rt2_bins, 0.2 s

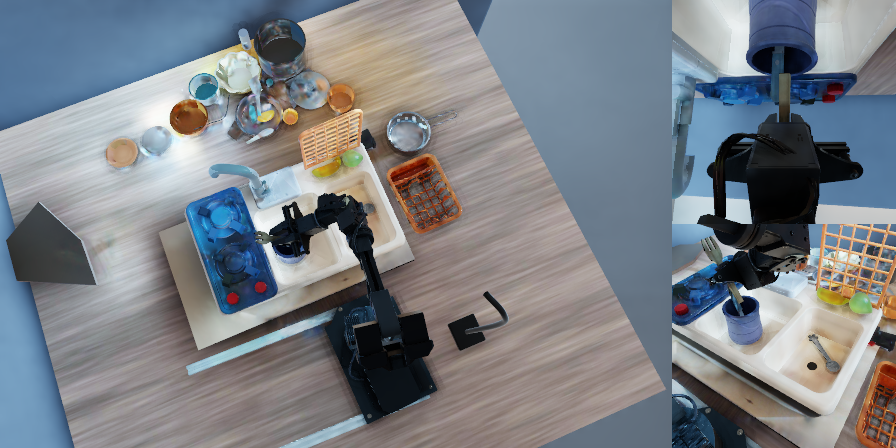R 229 89 138, 14 83 -54, -99 16 -1, 16. Camera -27 76 1131, 23 -9 -97, -41 -91 -1

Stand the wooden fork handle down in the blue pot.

0 129 125 121 132 128 129 255
